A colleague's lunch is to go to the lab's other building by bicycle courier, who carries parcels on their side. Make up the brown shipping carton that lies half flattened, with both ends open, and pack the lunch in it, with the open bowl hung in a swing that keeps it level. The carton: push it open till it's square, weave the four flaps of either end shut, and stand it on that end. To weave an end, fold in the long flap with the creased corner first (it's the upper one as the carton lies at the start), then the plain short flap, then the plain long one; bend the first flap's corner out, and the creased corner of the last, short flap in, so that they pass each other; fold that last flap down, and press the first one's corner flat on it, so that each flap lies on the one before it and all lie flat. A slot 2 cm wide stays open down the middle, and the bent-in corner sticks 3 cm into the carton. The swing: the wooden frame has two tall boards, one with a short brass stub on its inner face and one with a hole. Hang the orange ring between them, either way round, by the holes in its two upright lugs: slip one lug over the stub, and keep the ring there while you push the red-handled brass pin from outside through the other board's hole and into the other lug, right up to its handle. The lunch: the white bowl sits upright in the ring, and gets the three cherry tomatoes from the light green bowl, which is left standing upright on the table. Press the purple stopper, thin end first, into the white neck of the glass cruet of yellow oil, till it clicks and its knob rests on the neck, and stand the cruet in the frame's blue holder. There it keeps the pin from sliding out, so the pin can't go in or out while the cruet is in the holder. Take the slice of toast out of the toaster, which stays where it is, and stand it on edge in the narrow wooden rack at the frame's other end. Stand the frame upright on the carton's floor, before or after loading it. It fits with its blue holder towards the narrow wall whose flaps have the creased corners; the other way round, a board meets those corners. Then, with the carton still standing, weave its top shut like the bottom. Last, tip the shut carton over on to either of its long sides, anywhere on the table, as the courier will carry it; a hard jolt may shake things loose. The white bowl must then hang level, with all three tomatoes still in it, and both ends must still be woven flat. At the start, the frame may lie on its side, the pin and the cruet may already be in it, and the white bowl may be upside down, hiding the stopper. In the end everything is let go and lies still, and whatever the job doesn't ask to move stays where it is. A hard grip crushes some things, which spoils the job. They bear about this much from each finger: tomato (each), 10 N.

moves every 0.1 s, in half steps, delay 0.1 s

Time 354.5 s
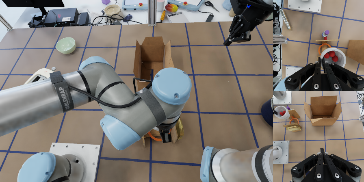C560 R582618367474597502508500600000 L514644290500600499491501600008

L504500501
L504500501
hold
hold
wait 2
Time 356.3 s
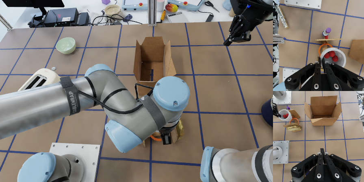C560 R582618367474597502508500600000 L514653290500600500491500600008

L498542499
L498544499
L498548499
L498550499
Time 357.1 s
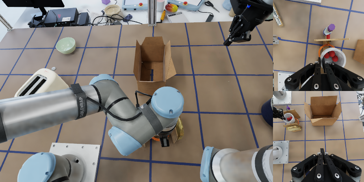C560 R582618367474597502508500600000 L514663290501600500491500600008

L498542499
L498540499
L498538499
L499534498
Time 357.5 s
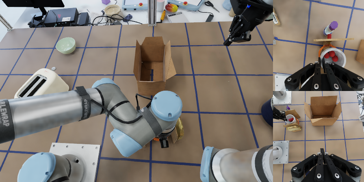C560 R582618367474597502508500600000 L514668290501600500491500600008

L499528498
L499526498
L498524499
L498522499
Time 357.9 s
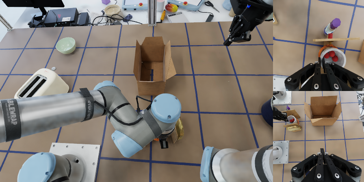C560 R582618367474597502508500600000 L514671290501600500491500600008

L498522499
L498520499
L498518499
L499516498
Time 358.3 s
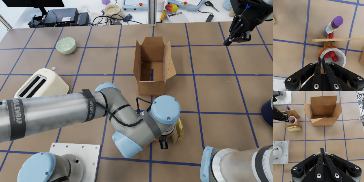C560 R582618367474597502508500600000 L514673290501600500491500600008

L499514498
L499514498
L499512498
L498512499
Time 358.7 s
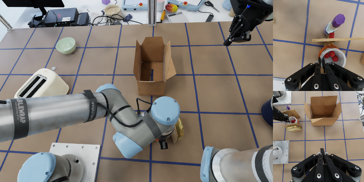C560 R582618367474597502508500600000 L514675290501600500491500600008

L498510499
L498510499
L498510499
L499510498
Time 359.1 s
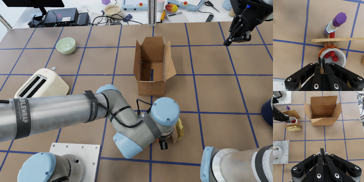C560 R582618367474597502508500600000 L514676290501600500491500600008

L499510498
L499510498
L498510499
L498510499
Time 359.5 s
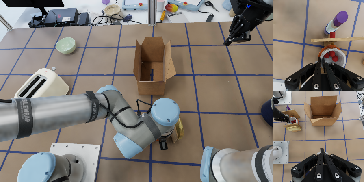C560 R582618367474597502508500600000 L514677290501600500491500600008

L498510499
L498508499
L499506498
L499504498
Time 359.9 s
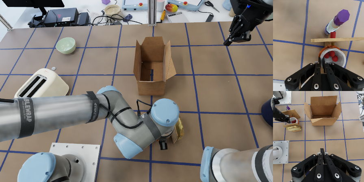C560 R582618367474597502508500600000 L514678290501600500491500600008

L499504498
hold
L498502499500500500514
L498500501500500500514
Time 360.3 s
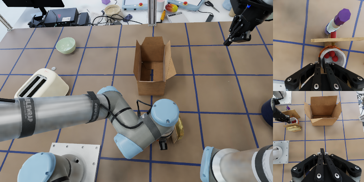C560 R582618367474597502508500600000 L514678289501600499491501600008

L500500500500500500514
L500500500500500500514
L501498502500500500512
hold
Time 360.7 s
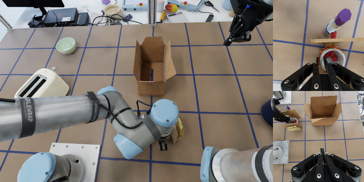C560 R582618367474597502508500600000 L514678289501600499491501600022

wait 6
L499488498
L499478498
L499472498
L500466500
L500460500
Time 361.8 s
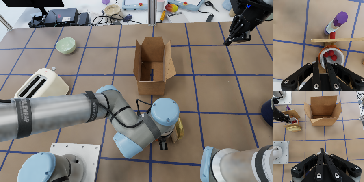C560 R582618367474597502508500600000 L514676289501600499491501600022

L500456500
L499454498
L499452498
L499456498
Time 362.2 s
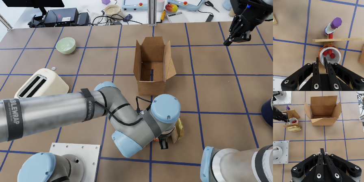C560 R582618367474597502508500600000 L514670290501600499491501600022

L499456498
L499456498
L500454500
L500452500
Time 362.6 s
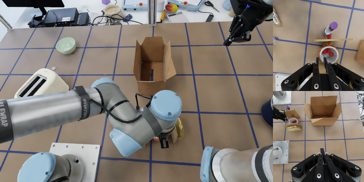C560 R582618367474597502508500600000 L514665289501600499491501600022

L500452500
L500450500
L499458498
L499458498
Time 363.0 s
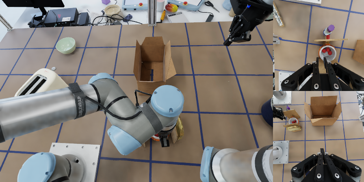C560 R582618367474597502508500600000 L514659290501600499491501600022

L499458498
L499456498
L500454500
L500452500
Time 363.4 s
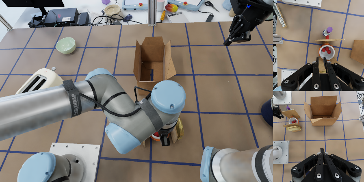C560 R582618367474597502508500600000 L514654289501600499491501600022

L500450500
L499458498
L499470498
L499482498
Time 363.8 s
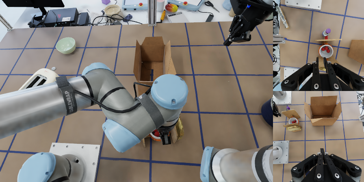C560 R582618367474597502508500600000 L514648290501600499491501600022

L499490498
L500496500
hold
hold
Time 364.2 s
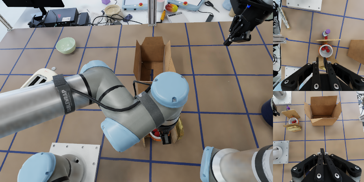C560 R582618367474597502508500600000 L514647289501600499491501600022

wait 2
L492506502500516500500
L485508506500532500500
L478512509500548500500
L474514512500558500500
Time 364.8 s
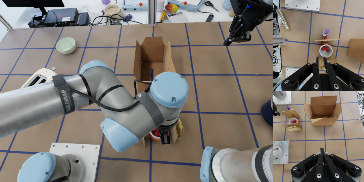C560 R582618367474597502508500600000 L513647290501600499499501600022

L470514513500562500500
L470514513500564500500
L469514514500566500500
L468514512500566500500
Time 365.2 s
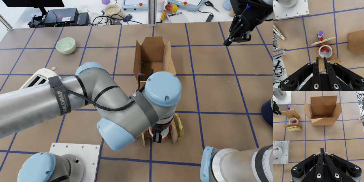C560 R582618367474597502508500600000 L509649291500600499525501597022

L468514512500566500500
L468516512500566500500
L469516514500568500500
L469516514500568500500
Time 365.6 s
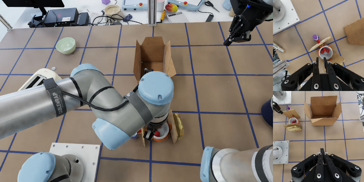C560 R582618367474597502508500600000 L506651293500600499551501586022

L470516513500568500500
L470514513500566500500
L476512509500550500500
L478510509500546500500
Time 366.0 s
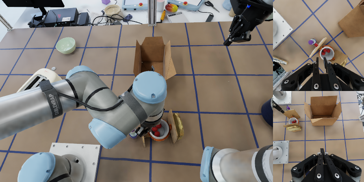C560 R582618367474597502508500600000 L502652294500600499573500569022

L479510508500544500500
L479510508500542500500
L479510508500540500500
L481508508500538500500
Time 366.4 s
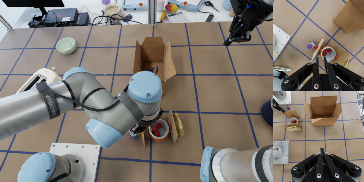C560 R582618367474597502508500600000 L500653295500600499584500555022

L481508508500536500500
L483508507500534500500
L485508506500532500500
L487506506500528500500
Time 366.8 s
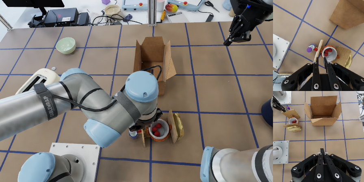C560 R582618367474597502508500600000 L498654296500600499591500541022

L487506506500526500500
L489506503500524500500
L489506503500522500500
L490506503500520500500
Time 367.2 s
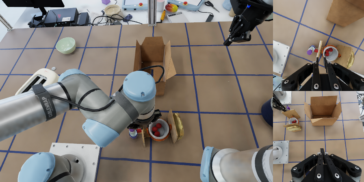C560 R582618367474597502508500600000 L497655297500600500595500531022

L490504503500516500500
L492504502500514500500
L492504502500514500500
L493504504500514500500
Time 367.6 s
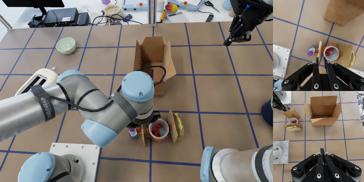C560 R582618367474597502508500600000 L496655297500600500597500525022

L493504504500514500500
L491504505500514500500
L490504503500514500500
L490504503500516500500
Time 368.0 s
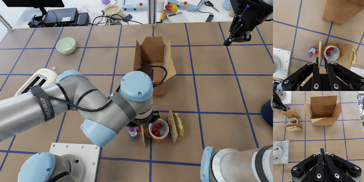C560 R582618367474597502508500600000 L495656298500600500598500519022

L492504502500516500500
L492504502500514500500
L494504502500510500500
L496502501500506500500
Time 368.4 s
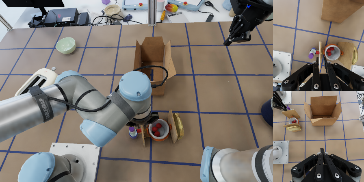C560 R582618367474597502508500600000 L494656298500600500599500513022

hold
hold
hold
hold
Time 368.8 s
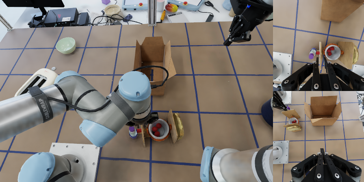C560 R582618367474597502508500600000 L494656298500600500599500511022

L498514501
L499524502
L501536502
L501544502
L501542502
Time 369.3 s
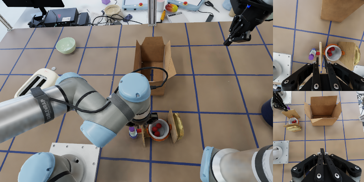C560 R582618367474597502508500600000 L494659298500600500599500511022

L501544502
L501544502
L500546500
L500538500
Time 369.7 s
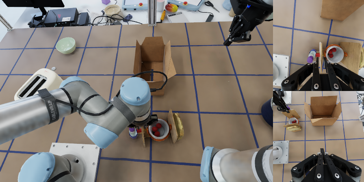C560 R582618367474597502508500600000 L494664298500600500599500511022

L500528500
L500518500
L500512500
L502510499
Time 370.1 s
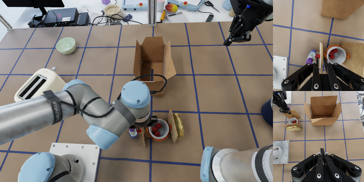C560 R582618367474597502508500600000 L494668298500600500599500511022

L502506499500500500478
L502504499500500500478
L501502498500500500478
L499502498
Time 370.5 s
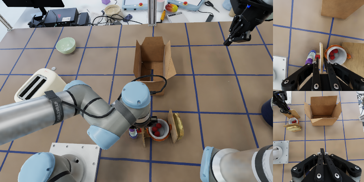C560 R582618367474597502508500600000 L494668299500600500599500511015

L499500498500500500486
L499500498500500500493
L499500498500500500493
L499500498500500500493
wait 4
L499496498
L499492498
L499482498
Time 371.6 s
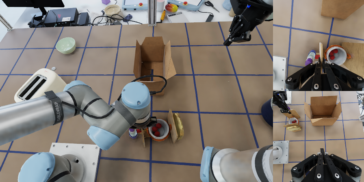C560 R582618367474597502508500600000 L494668298500600500599500511007

L500472500
L502464501
L502460501
L502460501
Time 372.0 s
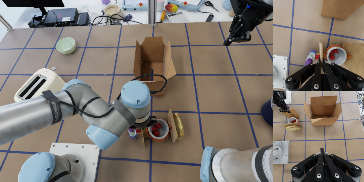C560 R582618367474597502508500600000 L493666298500600500599501511007

L502462501
L502468501
L502472501
L502474501
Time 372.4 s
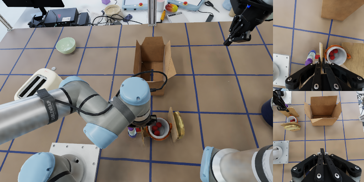C560 R582618367474597502508500600000 L493662298500600500599501511007

L502474501
L502476501
L502478501
L501478502
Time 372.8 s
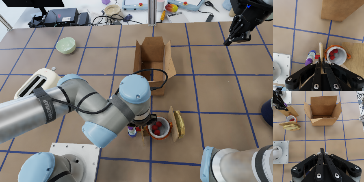C560 R582618367474597502508500600000 L494659298500600500599500511007

L501480502
L501482502
L501484504
L503484503
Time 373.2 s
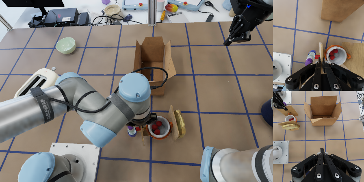C560 R582618367474597502508500600000 L493657298500600500599500511007

L503486503
L502486501
L501486502
L501488502
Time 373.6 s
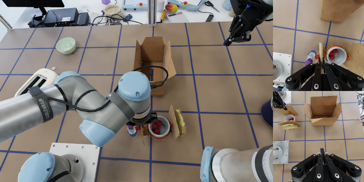C560 R582618367474597502508500600000 L494656298500600500599500511007

L501488502
L502488501
L502488501
L502486501
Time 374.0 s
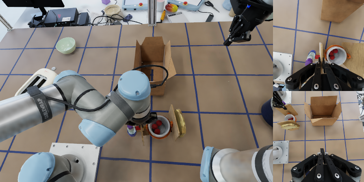C560 R582618367474597502508500600000 L494655298500600500599500511007

L502486501
L501488502
L501490502
L501492502
